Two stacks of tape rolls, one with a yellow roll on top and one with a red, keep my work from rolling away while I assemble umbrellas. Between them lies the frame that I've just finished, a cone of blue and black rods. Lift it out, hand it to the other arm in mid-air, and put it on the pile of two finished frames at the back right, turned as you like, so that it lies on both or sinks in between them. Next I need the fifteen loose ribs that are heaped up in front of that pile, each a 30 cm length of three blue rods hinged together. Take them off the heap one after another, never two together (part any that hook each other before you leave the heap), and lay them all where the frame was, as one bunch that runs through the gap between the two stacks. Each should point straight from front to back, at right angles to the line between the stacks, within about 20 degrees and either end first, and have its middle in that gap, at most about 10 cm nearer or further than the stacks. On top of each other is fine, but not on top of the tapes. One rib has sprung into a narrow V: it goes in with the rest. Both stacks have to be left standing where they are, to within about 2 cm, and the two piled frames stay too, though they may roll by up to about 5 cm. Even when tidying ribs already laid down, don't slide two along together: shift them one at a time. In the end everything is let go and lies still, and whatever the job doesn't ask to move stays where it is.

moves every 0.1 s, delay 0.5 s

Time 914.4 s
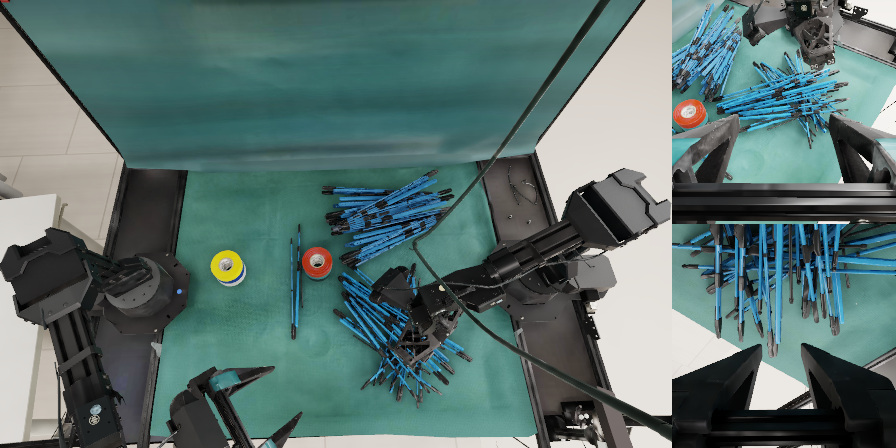C564 R546708283515598484572500569025 L482653260574543551557500418070

R506524491499501499505
R509530489499501498500
R509522493
R508519496
R507518498
R507519499
R507517499
R507515500
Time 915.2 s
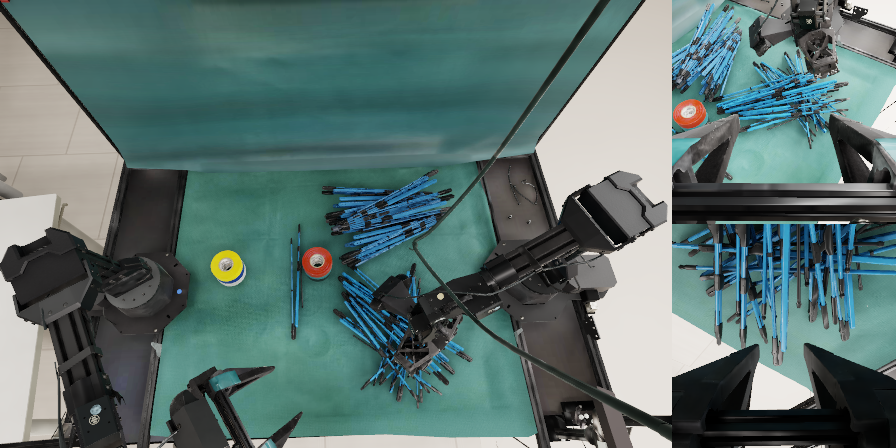C564 R547715280515597483573501569029 L482653260574543551557500418070

R506513500
R506513500
R506513500
R506513500
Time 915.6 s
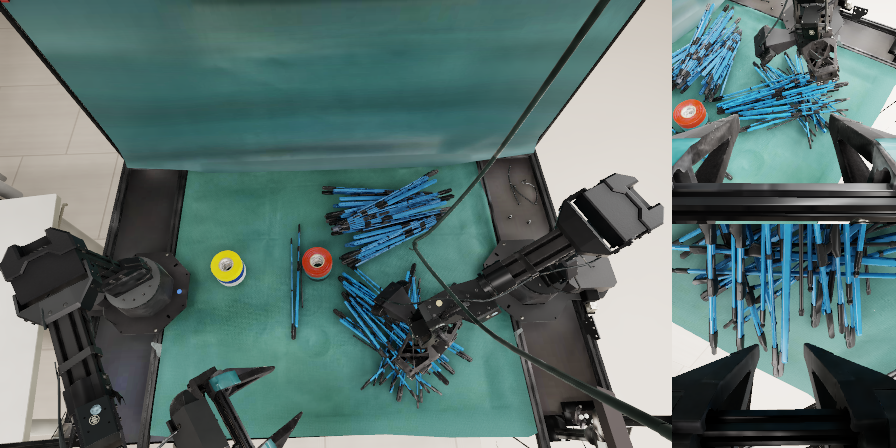C564 R548719279515597483573501568029 L482653260574543551557500418070

R506510500
R505506501
R506504502
R505504502
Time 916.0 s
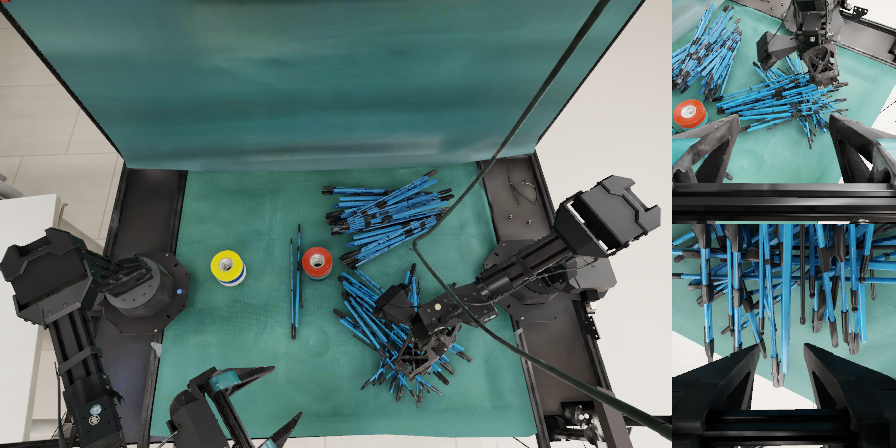C564 R549723278515597483573501568029 L482653260574543551557500418070

R505504502
R504503501
R502502501
hold
